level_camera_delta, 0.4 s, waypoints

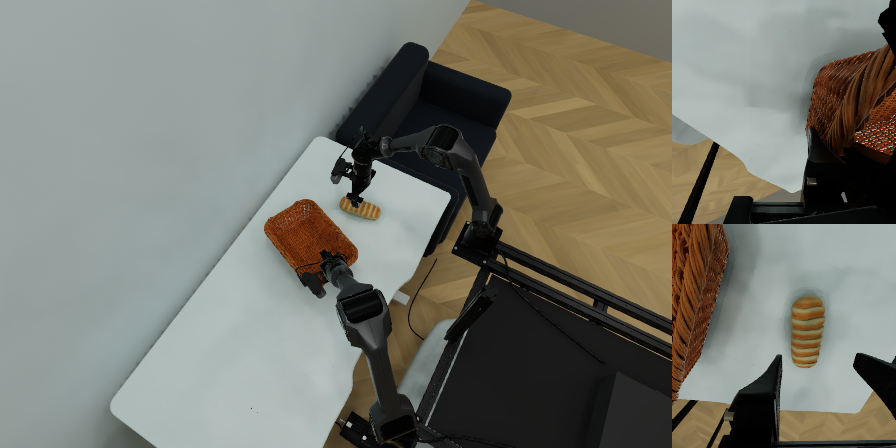R 85 1172 799, 2 100 -1, 40 0 92, 90. L 2 1197 516, 1 95 30, -59 -24 77, 13. Camera 1280, 0 86 50, 100 0 0

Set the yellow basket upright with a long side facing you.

R500500500500500500499 L496475507504501502487
